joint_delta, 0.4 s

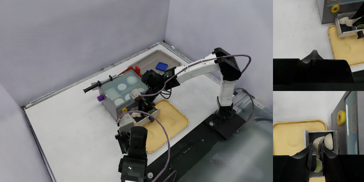R joints 48 105 72 -16 -28 -28, 260 72 108, 5 74 -67, 100 -7 0, 21. L joints -46 17 30 -47 -29 -18, 166 241 165, 85 -18 -49, -20 -98 0, 0. Camera -154 415 903, 52 -39 -76, -61 -80 0

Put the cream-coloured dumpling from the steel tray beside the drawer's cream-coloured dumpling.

R501526468556502499494
